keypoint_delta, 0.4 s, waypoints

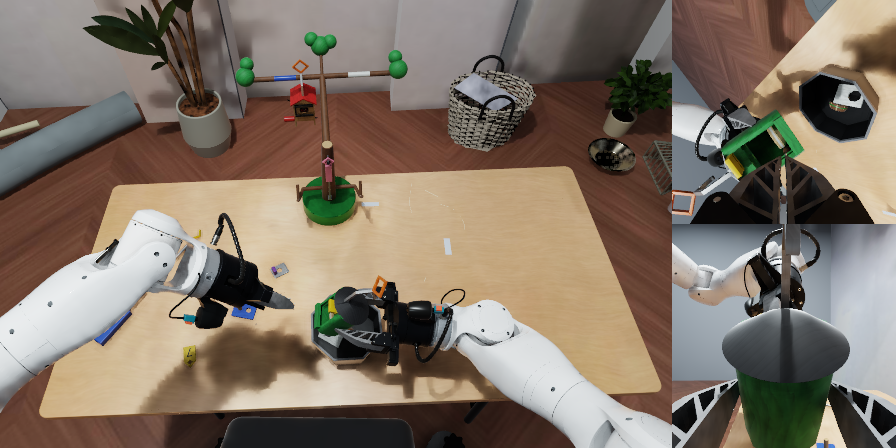R 3 783 357, -98 -20 3, 3 0 100, 56. L -78 748 364, 75 66 -2, -54 63 56, 0. Camera 974, -1 82 57, 100 1 0

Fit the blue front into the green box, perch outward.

R500499501501502538499502458 L497503499496504484500500512
